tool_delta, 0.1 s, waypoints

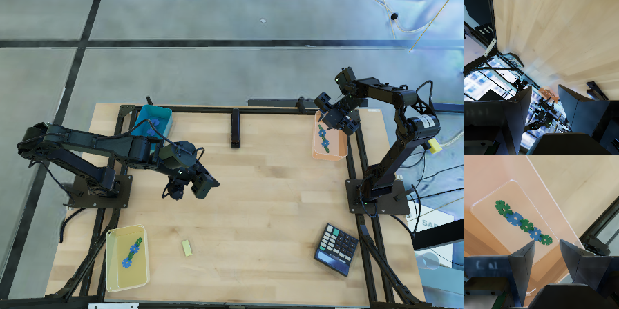R 371 972 584, -29 96 0, -69 -21 70, 40. L -59 801 288, 71 71 -3, -48 50 72, 43. Camera 1027, 0 91 42, 100 0 0

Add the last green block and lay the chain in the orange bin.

R506506471510489501499 L500501500499500500499
